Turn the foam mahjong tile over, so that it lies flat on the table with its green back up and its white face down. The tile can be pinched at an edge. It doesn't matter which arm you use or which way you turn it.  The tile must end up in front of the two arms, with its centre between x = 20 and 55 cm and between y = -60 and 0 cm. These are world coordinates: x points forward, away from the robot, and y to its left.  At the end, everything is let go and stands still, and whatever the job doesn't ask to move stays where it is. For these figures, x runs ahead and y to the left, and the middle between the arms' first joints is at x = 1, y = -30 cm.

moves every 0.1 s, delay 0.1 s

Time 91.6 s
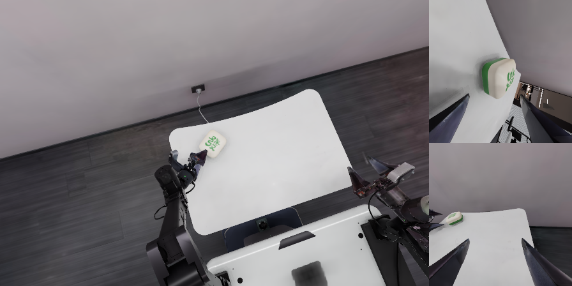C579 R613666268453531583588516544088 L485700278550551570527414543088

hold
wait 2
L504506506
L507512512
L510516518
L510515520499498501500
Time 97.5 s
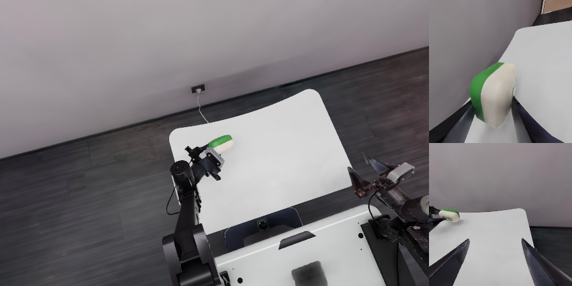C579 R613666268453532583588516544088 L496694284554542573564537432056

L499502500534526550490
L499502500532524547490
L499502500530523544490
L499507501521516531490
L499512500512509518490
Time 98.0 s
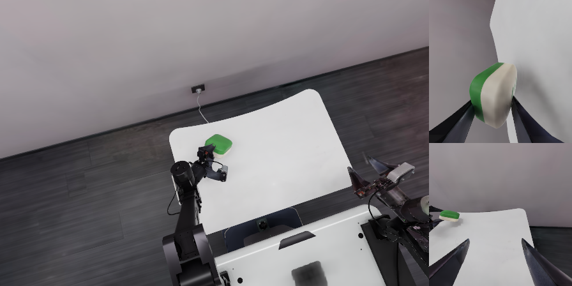C579 R613666268453532583588516544088 L495694284553542574492589455056

L499513500505504509490
L499511500502502505490
L499511500
L499512500
L499510500
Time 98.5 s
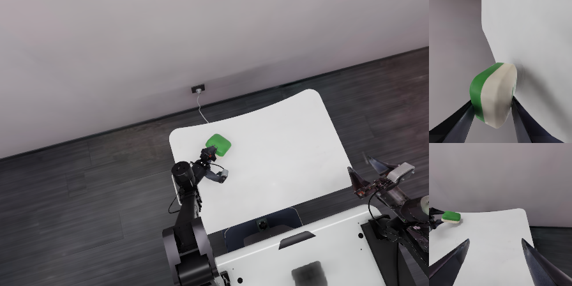C579 R613666268453532583588516544088 L495699284553542573478590464056

L499508500
L499508500
L499507500
L499505500
L499504500
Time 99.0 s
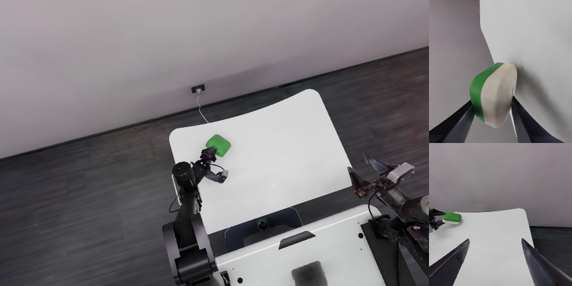C579 R613666268453532583588516544088 L495700284553542574478591464056

L499504500
L499504500
L499504500
L500503500
L500502500
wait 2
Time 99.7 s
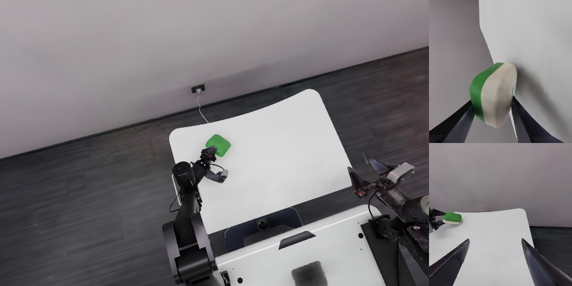C579 R613666268453532583588516544088 L495701284552543574478590463055

L499504499498500501518
L499507498496500502518
L497511495494500503527
L495513492493500504517
L494512489493500505509
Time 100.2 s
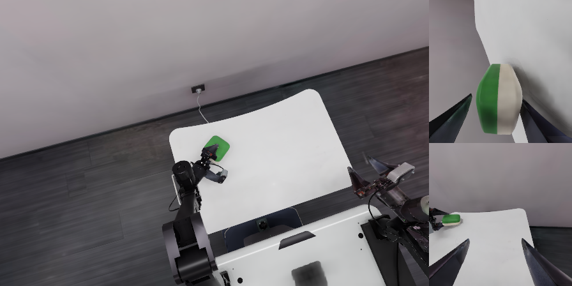C579 R613666268453532583588516544088 L494704283552548571475588459083

L491511487494499505500
L488506484496499503500
L487502481
L485496479
L486493476
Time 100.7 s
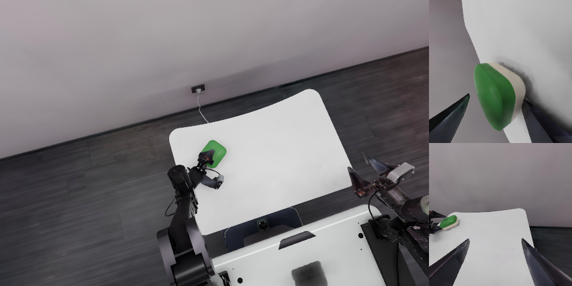C579 R613666268453532583588516544088 L489707276548555568471583453087

L488485476
L489479477
L493474482
L495473485
L500483490
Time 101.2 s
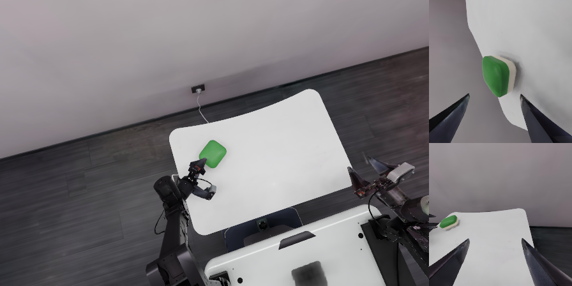C579 R613666268453532583588516544088 L482698268547555569471583453087

L502494494
L503500497
L503499498
L503499498
L503499498
L502499498
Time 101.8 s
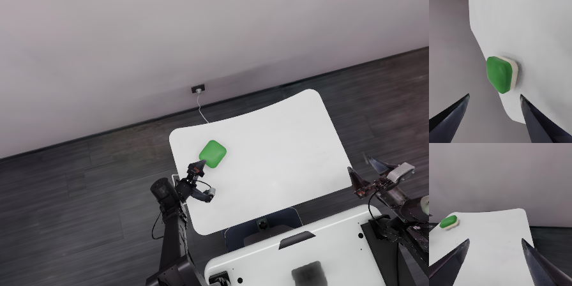C579 R613666268453532583588516544088 L482696266548555568471583453087

hold
hold
hold
hold
hold
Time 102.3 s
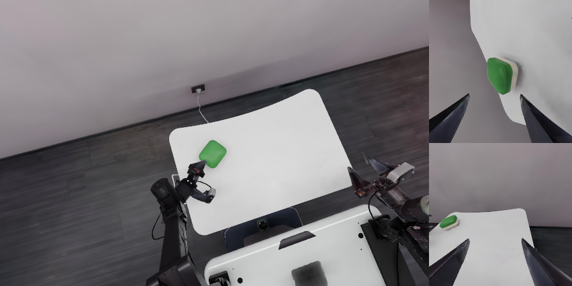C579 R613666268453532583588516544088 L482695266549555568471584453087

hold
hold
hold
hold
hold
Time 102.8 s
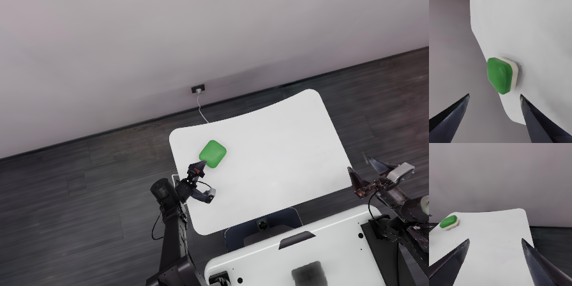C579 R613666268453532583588516544088 L482695266549555568471584453087

hold
hold
hold
hold
hold
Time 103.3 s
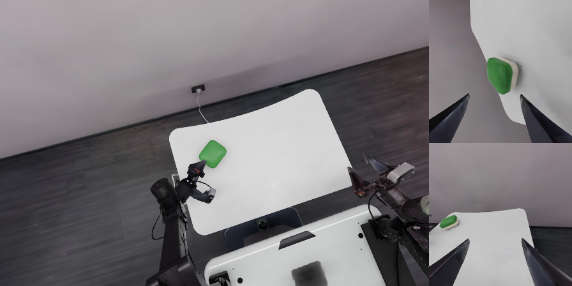C579 R613666268453532583588516544088 L482695266549555568471584453087

done
